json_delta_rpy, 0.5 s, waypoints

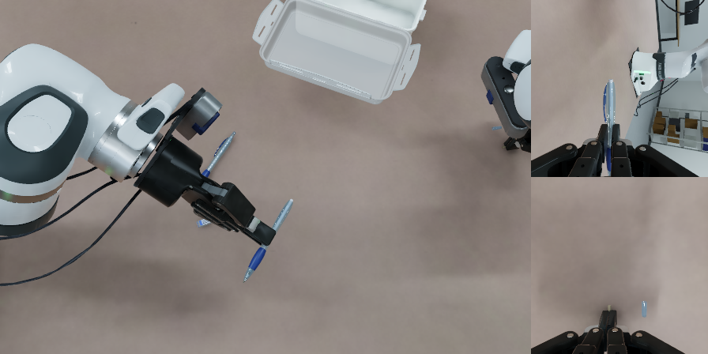R 443 -431 13, -1 0 -100, 98 18 -1, 3. L 224 -6 159, -43 -81 -41, -25 -33 91, 8. Camera 0 -3 799, 43 -1 -90, 0 -100 1

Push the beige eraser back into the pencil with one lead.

{"right": {"position": {"x": -8.4, "y": 21.6, "z": 51.4}, "rotation": {"roll": -1.2, "pitch": -3.0, "yaw": 1.1}, "grip": 0.02}, "left": {"position": {"x": -0.1, "y": 0.0, "z": 0.0}, "rotation": {"roll": -0.1, "pitch": 0.0, "yaw": 0.0}, "grip": 0.06}}
